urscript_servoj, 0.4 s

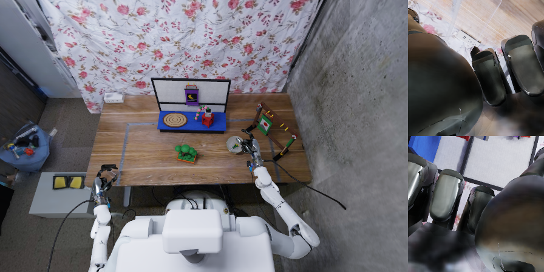R joints -85 -61 -3 -115 56 16 -17, 534 -256 252, 55 80 25, -81 43 39, 81, tips -8 -126 242, -9 -223 241, 9 -149 145, 31 -152 139, 49 -153 126. L joints 102 30 -23 -93 -5 -20 16, 375 527 67, 78 -49 -39, 49 86 -11, 75, tips -42 130 229, -42 219 226, -17 159 128, 3 162 122, 21 171 111. Camera -80 -21 1379, 48 -2 -88, -2 -100 1
servoj([-1.4813, -1.0614, -0.0548, -2.0078, 0.9793, 0.2859, -0.3038]) # right
rq_move(38) # right
set_thumb([-0.008, -0.126, 0.242]) # right
set_index([-0.009, -0.223, 0.241]) # right
set_middle([0.009, -0.149, 0.145]) # right
set_ring([0.031, -0.152, 0.139]) # right
set_little([0.049, -0.153, 0.126]) # right
servoj([1.7855, 0.5250, -0.4074, -1.6248, -0.0835, -0.3426, 0.2737]) # left
rq_move(54) # left
set_thumb([-0.042, 0.130, 0.229]) # left
set_index([-0.042, 0.219, 0.226]) # left
set_middle([-0.017, 0.159, 0.128]) # left
set_ring([0.003, 0.162, 0.122]) # left
set_little([0.021, 0.171, 0.111]) # left

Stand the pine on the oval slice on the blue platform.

rq_move(33) # right
servoj([1.8792, 0.5217, -0.4829, -1.6341, -0.1275, -0.3994, 0.2383]) # left
rq_move(47) # left
set_index([-0.042, 0.218, 0.227]) # left
set_middle([-0.017, 0.158, 0.128]) # left
